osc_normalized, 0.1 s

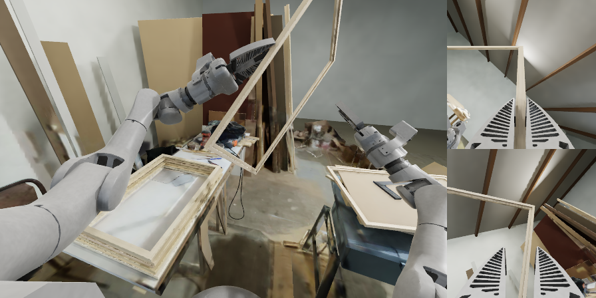R 428 -415 408, 82 33 47, 57 -63 -54, 58. L 289 -93 596, -12 -86 50, -64 45 63, 21. Base. Camera -235 25 575, 89 0 -45, 0 -100 1

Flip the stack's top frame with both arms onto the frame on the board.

[-0.011, -0.033, 0.041, 0.023, -0.021, 0.003, 0.11, -0.009, -0.027, 0.043, -0.090, 0.046, -0.015, 1.00, 0.000, 0.000, 0.000]
